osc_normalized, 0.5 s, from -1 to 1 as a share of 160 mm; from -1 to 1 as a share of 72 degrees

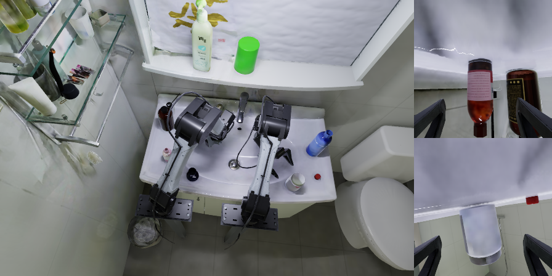R 238 -325 43, -63 -67 -40, 68 -72 15, 90. L 418 84 62, 54 60 -59, -75 67 -1, 78. Camera -174 -3 1031, 48 3 -88, 10 -100 2

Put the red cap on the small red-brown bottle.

[0.042, -0.158, 0.278, -0.155, -0.452, -0.390, -0.41, 0.000, 0.000, 0.000, 0.000, 0.000, 0.000, -0.60]
